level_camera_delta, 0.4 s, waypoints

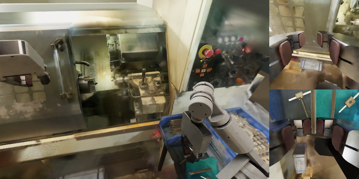R 301 726 343, 11 99 -7, 17 -9 -98, 20. L -407 300 449, -30 72 63, 93 8 35, 44. Base. Camera 806, 0 60 80, 100 0 0

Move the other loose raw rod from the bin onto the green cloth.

R504512488498500499499 L499499500500500499501 B500500500
